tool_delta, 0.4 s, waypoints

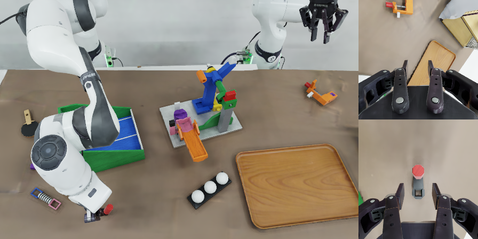R -217 831 272, 7 100 2, 17 0 -99, 46. L 448 555 708, 22 93 -30, 57 -38 -73, 38. Camera 896, 2 82 58, 100 -2 0

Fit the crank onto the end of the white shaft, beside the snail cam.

R500500551500500500499 L500500500500500500501
